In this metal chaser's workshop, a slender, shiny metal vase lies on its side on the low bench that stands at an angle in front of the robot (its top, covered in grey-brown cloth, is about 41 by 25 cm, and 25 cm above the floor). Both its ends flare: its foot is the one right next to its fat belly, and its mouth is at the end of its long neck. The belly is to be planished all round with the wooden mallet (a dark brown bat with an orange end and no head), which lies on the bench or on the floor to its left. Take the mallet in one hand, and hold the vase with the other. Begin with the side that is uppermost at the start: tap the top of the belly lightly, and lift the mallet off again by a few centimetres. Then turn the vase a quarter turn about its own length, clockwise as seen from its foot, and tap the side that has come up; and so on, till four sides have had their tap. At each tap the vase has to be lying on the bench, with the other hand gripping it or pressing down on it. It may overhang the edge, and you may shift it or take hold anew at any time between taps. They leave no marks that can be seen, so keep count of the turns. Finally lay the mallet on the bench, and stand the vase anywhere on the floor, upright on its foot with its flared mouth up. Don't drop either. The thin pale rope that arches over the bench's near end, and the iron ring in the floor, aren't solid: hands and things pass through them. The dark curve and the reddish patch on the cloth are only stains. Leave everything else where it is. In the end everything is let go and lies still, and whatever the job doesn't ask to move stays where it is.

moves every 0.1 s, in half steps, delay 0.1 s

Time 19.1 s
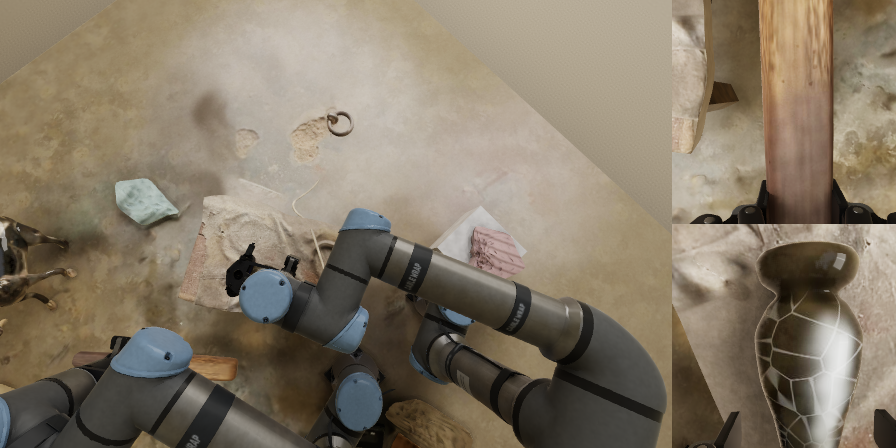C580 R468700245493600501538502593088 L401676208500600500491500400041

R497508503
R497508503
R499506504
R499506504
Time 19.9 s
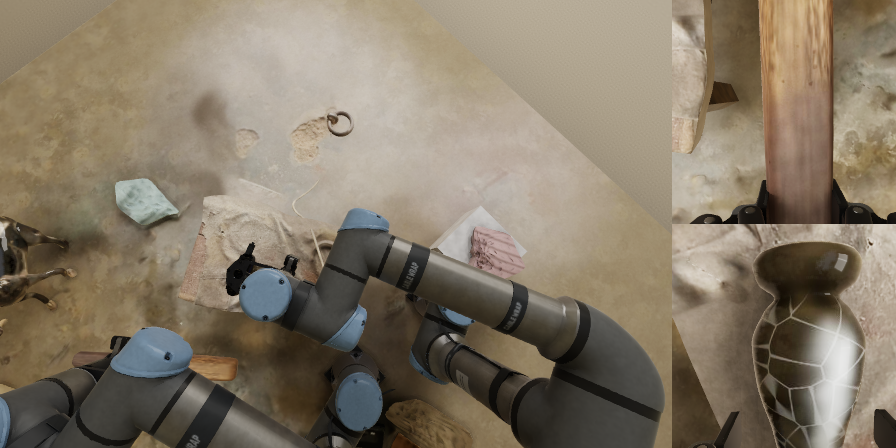C580 R467702245493600501538501593088 L401676208500600500491500400041

R497506503
R499504501500500500460
R500504503500500500460
R500502503500500500460
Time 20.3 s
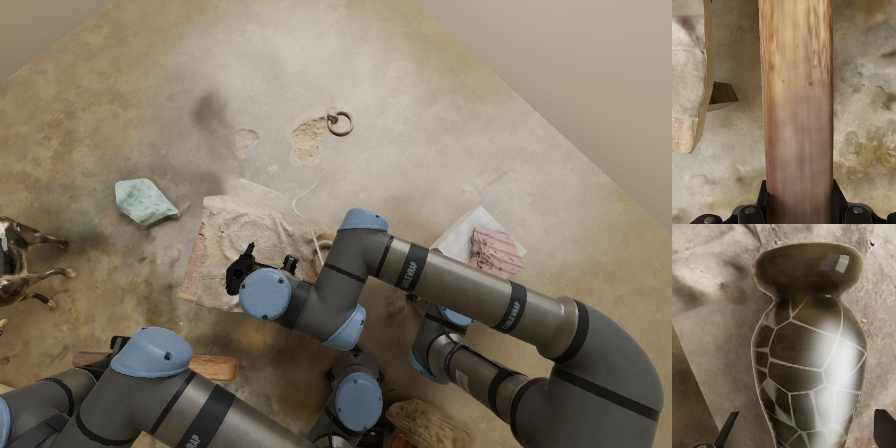C580 R467702245493600501538501593088 L401676208500600500491500400041

hold
R500500503499500499460
R500500503499500499460
R501500501499500499460
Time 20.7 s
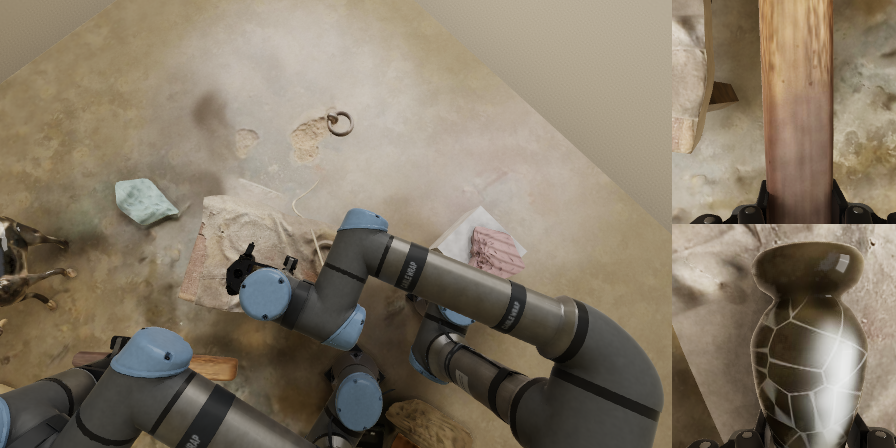C580 R467703245493600501537501593051 L401676208500600500491500400041

R500500500500500500460
R500500500500500500460
hold
R501492501
R501486501
R501478501500508500490
R501468501499516501490
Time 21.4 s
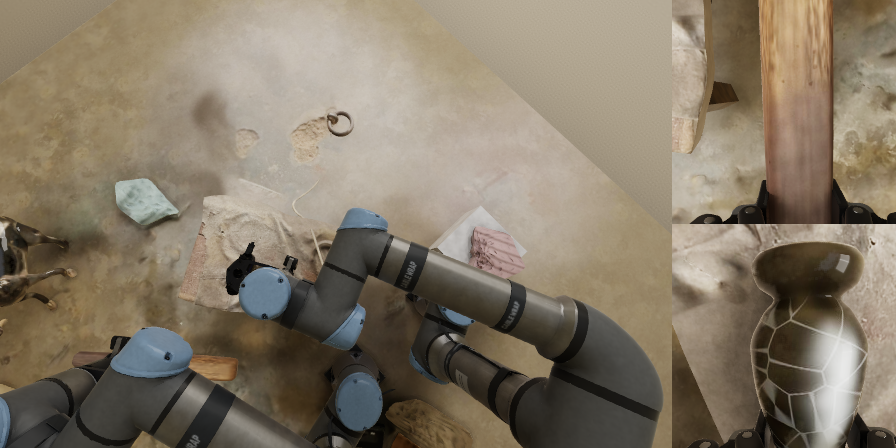C580 R467702245493600501537502593051 L401676208500600500491500400041

R492470509499534501490
R484476518496548502490
R477482525496558502490
R471490531494564500490
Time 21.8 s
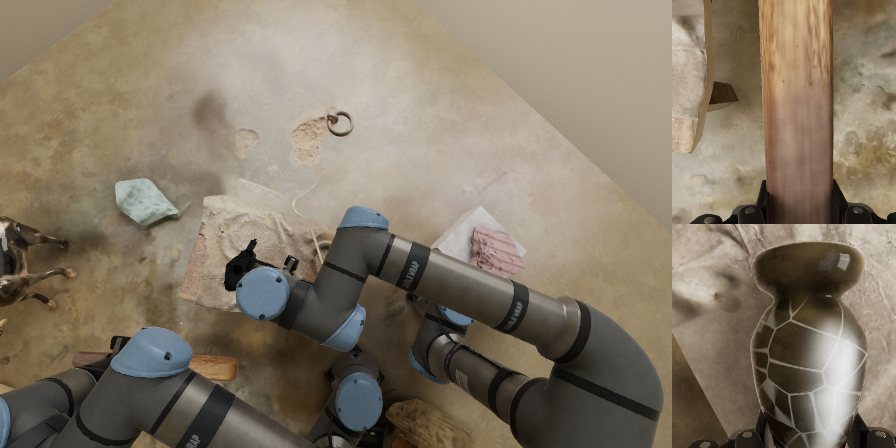C580 R466699246493600501548502588051 L401676208500600500491500400041

R469492534494568500490
R467494535494570500490
R466494537496570502490
R466494537496570502490
